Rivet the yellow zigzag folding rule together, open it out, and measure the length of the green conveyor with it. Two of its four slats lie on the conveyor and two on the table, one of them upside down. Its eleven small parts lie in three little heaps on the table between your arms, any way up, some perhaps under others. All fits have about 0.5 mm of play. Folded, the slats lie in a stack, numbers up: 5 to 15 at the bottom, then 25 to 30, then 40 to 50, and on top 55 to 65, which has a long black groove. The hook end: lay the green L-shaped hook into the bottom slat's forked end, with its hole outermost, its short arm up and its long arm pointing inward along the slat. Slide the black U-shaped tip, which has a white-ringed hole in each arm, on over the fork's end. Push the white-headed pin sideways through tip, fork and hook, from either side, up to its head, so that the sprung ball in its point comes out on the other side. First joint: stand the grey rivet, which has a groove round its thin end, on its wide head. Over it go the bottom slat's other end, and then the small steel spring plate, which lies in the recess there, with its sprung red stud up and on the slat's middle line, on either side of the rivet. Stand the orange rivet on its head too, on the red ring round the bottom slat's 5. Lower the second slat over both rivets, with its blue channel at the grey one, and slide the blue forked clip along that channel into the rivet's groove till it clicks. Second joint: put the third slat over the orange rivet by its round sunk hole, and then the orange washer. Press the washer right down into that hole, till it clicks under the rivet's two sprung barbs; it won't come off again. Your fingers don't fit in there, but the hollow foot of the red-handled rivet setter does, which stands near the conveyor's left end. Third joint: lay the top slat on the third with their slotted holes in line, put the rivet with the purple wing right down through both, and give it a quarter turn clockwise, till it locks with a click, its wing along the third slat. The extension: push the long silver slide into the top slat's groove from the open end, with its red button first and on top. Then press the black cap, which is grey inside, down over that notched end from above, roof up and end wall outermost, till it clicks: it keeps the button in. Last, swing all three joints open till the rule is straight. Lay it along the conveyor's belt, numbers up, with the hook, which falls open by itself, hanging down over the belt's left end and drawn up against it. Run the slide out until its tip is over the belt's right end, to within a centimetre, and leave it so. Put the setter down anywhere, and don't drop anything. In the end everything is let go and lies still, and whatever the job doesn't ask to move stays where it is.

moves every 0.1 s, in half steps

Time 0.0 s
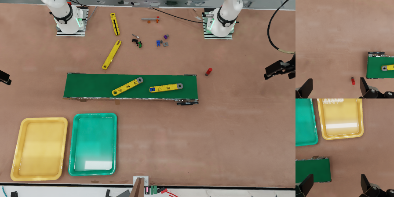C571 R358664322499600499400499509089e365600440 L622653321499600502400499498089e627598439

R522510516 L482512520
R547518531 L463524541
R569526545 L445536559
R563520545 L451526557
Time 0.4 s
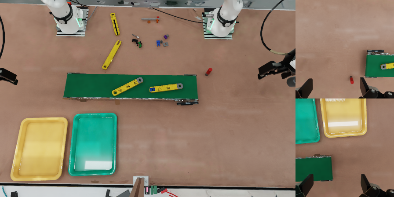C571 R363667324500600501400499508089e366599441 L617658324499600504400499499089e627597441

R565516553 L449524569
R565514559 L451522575
R571518565 L447528581
R559514555496502500500 L457522569
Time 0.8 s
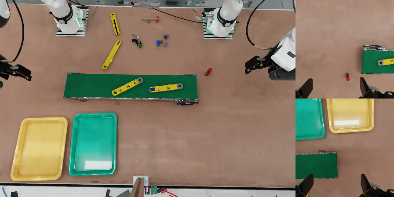C571 R373671330499600502400499507089e367597447 L609662332499600504400499499089e626595448

R563516557 L455524571
R565518559494504498500 L451526571494500500500
R571522561494504498500 L445532577
R561516553494504498500 L453524565
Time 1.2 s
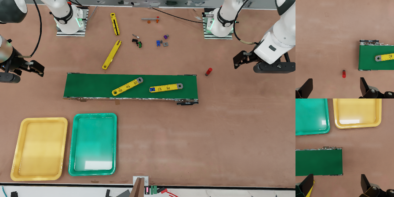C571 R382675337498600501400498506089e369596452 L602667341500600504400500500089e626594456

R563516557496504496500 L453526569
R567516557496506496500 L451526571494498502500
R575520561496506496500 L445530575496498504500
R561514551496506496500 L453522565496498504500
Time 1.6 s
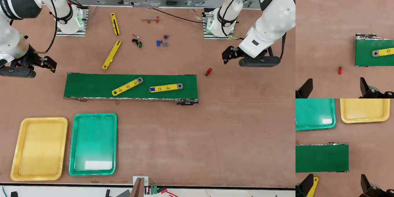C571 R391678343498600502400498505089e370595457 L595673349501600503400501501089e626593462

R563516555494504496500 L453522567496498504500
R565516557494504496500 L451524571494498504500
R573520563494504496500 L445528577494496504500
R559514553496506496500 L455522567494496504500
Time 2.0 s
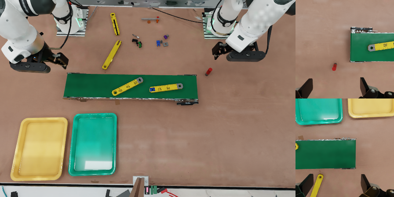C571 R400682350498600501400498505089e371594461 L588678357501600503400501501089e626593467

R559514557496506496500 L457522571494498504500
R559514559496506496500 L457524573494498504500
R567518563496504496500 L451528579496498504500
R555514553496504496500 L461520567496496504500
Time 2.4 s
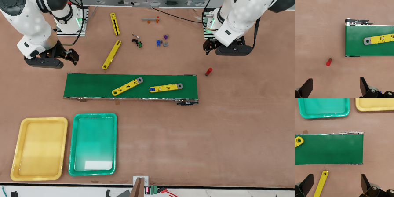C571 R409686356498600502400498504089e372594465 L581682366501600503400501501089e626593473

R555514557494504496500 L463520569496498504500
R555514561494506494500 L461522573494498504500
R561518569494506494500 L457526581494498504500
R547512559496506496500 L465520569494496504500
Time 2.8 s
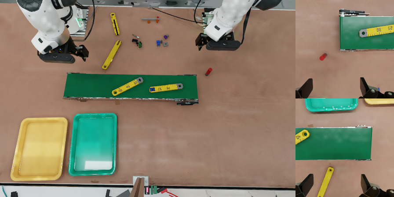C571 R418690364498600501400498504089e373594468 L575687375501600503400501502089e627594478

R547512561496506496500 L467520571494496504500
R549514563496506496500 L467520573494496504500
R555518571496506496500 L461524581494498504500
R545512559494504496500 L471518567494498504500
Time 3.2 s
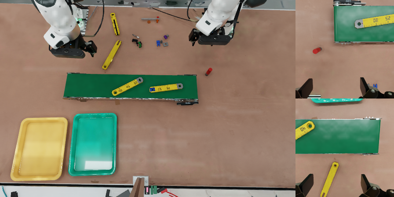C571 R425693372498600502400498504089e373594472 L569692384501600503400501502089e628595483

R545512563494504496500 L471518571494498504500
R545512565494506496500 L471520575494496504500
R549516573496506496500 L467524583494496504500
R537512561496506496500 L475518568494496504500
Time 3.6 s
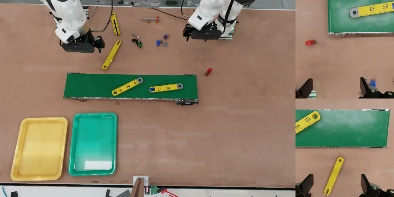C571 R432697380498600501400498503089e374594475 L564696394502600503400502502089e629596487

R537512563494506496500 L475518570494498504500
R539512567494506496500 L475520572494498504500
R543516575494506496500 L471524583494498504500
R535510563494506496500 L479518566494496504500
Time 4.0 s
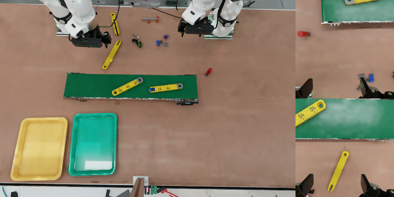C571 R439700389498600501400498503089e374594478 L559701405502600503400502503089e631597491

R533512565494504496500 L479518570494496504500
R533512569496506496500 L479518572494496504500
R537516577496506496500 L475522582494498504500
R529510563496506496500 L483518566494498504500
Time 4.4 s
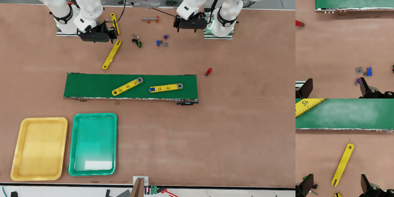C571 R445703398498600502400498502089e374595481 L555705415502600504400502503089e633598494

R529510565494506496500 L483518568492498504500
R529512569494506496500 L483518570492496506500
R533514579494506496500 L479522580494496506500
R525510566494506496500 L485516566494496506500
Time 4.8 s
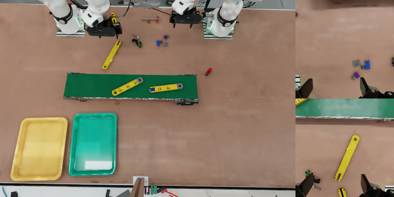C571 R450707408498600502400498502089e373595484 L551709426502600503400502503089e635599497

R525510568494504496500 L487518566494496504500
R525512570494506496500 L485518568494496504500
R529516579494506494500 L479524578494498504500
R521510566494506496500 L485518562494498506500
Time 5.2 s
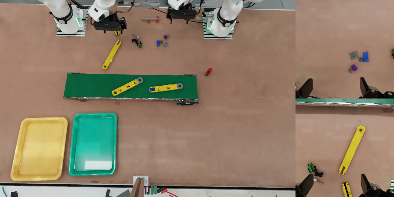C571 R455710419498600502400498501089e373596487 L547713437503600503400503503089e637600499

R521510568494506496500 L483518564494498506500
R521510570494506496500 L483520566494496506500
R527514578494506494500 L479522576494496506500
R521510564494506494500 L485518562494496504500
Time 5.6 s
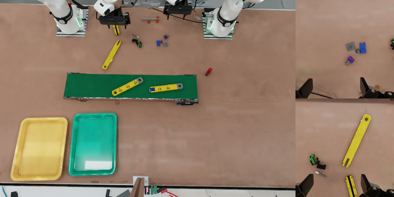C571 R460713429498600501400498501089e372596489 L544717448502600502400502503089e638601500

R521512566494506496500 L483520562494498504500
R523512568494506496500 L481522566496498504500
R527516576496506496500 L475528576498498504500
R523512562496504496500 L479524562
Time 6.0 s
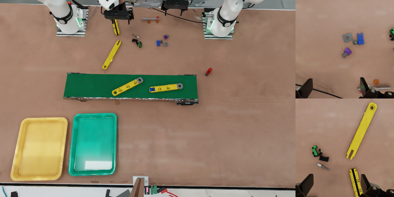C571 R464716440498600500400498501089e372596490 L541721458502600500400502504089e639601501

R525514566496504496500 L479524558
R529518569498506494500 L479524554e490498498
R533522579498506494500 L477526558e486496494
R527520564500506496500 L479522548
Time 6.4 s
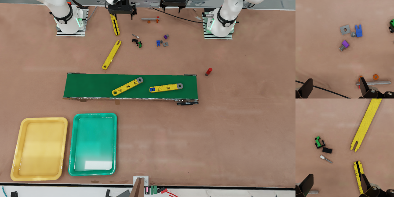C571 R467718450498600498400498500089e372597492 L540724465502600498400502504089e639602502

R529522567500506496500 L479516538
R535524573502506496500 L479510532504496504500
R539528579504504496500 L479508530504496504500
R537524571504504496500 L481506528504496504500
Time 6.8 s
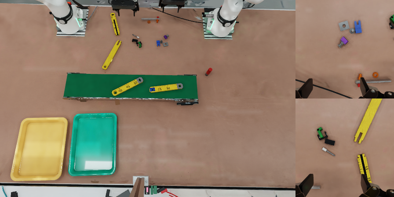C571 R470721458499600497400499500089e373597493 L539726468501600498400501504089e638602502

R537518563506504496500 L482504524
R535512553506504496500 L484500520506498502500
R533510547506504498500 L484500516506498502500
R531508541504504498500 L484498514506498502500
